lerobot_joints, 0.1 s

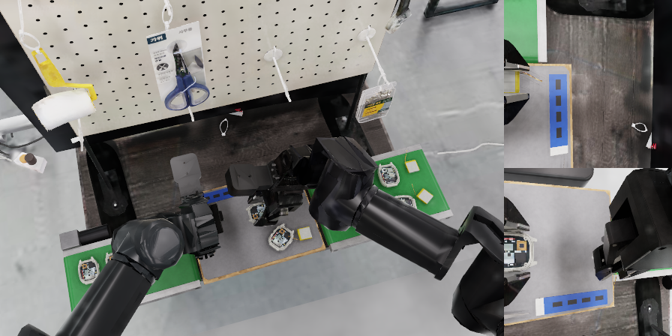R joints -50 -21 64 -72 3 37 65, 521 -51 169, 0 41 -91, 100 0 1, 41. L joints -48 20 -62 -71 103 39 62, 542 71 154, 42 0 -91, 1 -100 0, 24. Camera 161 56 1198, 40 -10 -91, -25 -97 0
{"right_j1.pos": -50.4, "right_j2.pos": -20.9, "right_j3.pos": 63.7, "right_j4.pos": -72.3, "right_j5.pos": 3.4, "right_j6.pos": 36.7, "right_j7.pos": 64.7, "right_grip.pos": 38, "left_j1.pos": -48.3, "left_j2.pos": 20.2, "left_j3.pos": -62.2, "left_j4.pos": -71.2, "left_j5.pos": 102.9, "left_j6.pos": 39.0, "left_j7.pos": 61.6, "left_grip.pos": 22}

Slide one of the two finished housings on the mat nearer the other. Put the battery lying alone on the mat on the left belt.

{"right_j1.pos": -45.7, "right_j2.pos": -19.0, "right_j3.pos": 61.7, "right_j4.pos": -83.6, "right_j5.pos": 3.2, "right_j6.pos": 53.2, "right_j7.pos": 58.7, "right_grip.pos": 19, "left_j1.pos": -45.7, "left_j2.pos": 28.4, "left_j3.pos": -60.4, "left_j4.pos": -80.0, "left_j5.pos": 104.8, "left_j6.pos": 39.9, "left_j7.pos": 62.5, "left_grip.pos": 3}
